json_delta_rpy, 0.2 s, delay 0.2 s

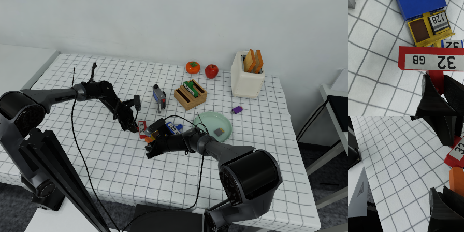R 200 -23 101, 14 73 -67, 85 -44 -30, 11. L 289 66 79, -7 -43 -90, -91 -35 24, 20. Camera -158 -172 766, 61 9 -78, 16 -99 1

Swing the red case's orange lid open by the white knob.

{"right": {"grip": 0.00}, "left": {"grip": 0.00}}
